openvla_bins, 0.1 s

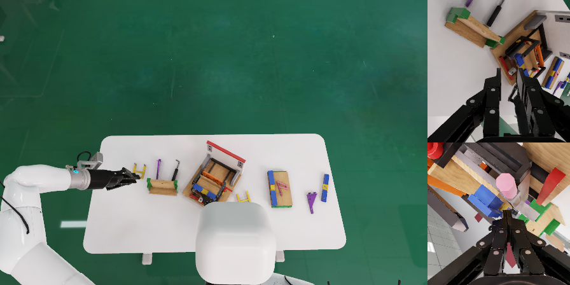R -45 249 1359, -50 -60 62, -54 78 32, 0. L -314 146 1179, 50 10 86, 69 -64 -33, 20. Camera 1393, 1 -47 -88

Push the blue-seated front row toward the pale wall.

129 126 129 128 128 128 1 128 128 128 128 128 128 52
